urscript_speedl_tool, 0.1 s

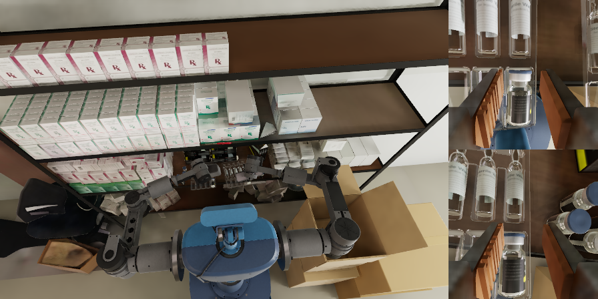R 118 1204 647, 5 86 50, 96 -18 22, 25. L -92 1202 628, 15 95 27, 97 -19 14, 23. Camera 1278, -1 83 56, 100 1 0

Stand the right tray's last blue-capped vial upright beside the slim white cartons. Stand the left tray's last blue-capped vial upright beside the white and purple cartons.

speedl(in_tool([-0.003, 0.001, 0.009, -0.02, -0.07, 0.02]), a=5) # right
rq_move(170) # right
speedl(in_tool([0.004, -0.003, 0.001, 0.00, 0.00, 0.00]), a=5) # left
rq_move(172) # left
